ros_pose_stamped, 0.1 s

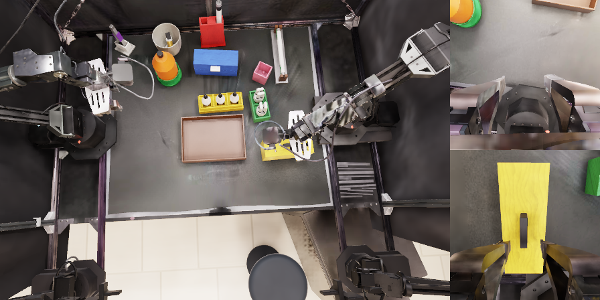R -102 -258 135, 0 0 -100, 100 4 0, 34. L 33 282 253, 3 -15 -99, -99 -15 0, 47. Camera -287 -21 1020, 19 -1 -98, -6 -100 0
right_pose: {position: {x: -0.1021, y: -0.2580, z: 0.1350}, orientation: {x: 0.691, y: 0.723, z: 0.000, w: 0.003}}
right_gripper: {position: 0.0336}
left_pose: {position: {x: 0.0327, y: 0.2819, z: 0.2530}, orientation: {x: 0.756, y: -0.650, z: 0.059, w: 0.049}}
left_gripper: {position: 0.0465}

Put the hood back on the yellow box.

right_pose: {position: {x: -0.1032, y: -0.2544, z: 0.1370}, orientation: {x: 0.693, y: 0.721, z: 0.003, w: -0.002}}
right_gripper: {position: 0.0329}
left_pose: {position: {x: 0.0328, y: 0.2818, z: 0.2531}, orientation: {x: 0.756, y: -0.650, z: 0.059, w: 0.050}}
left_gripper: {position: 0.0463}
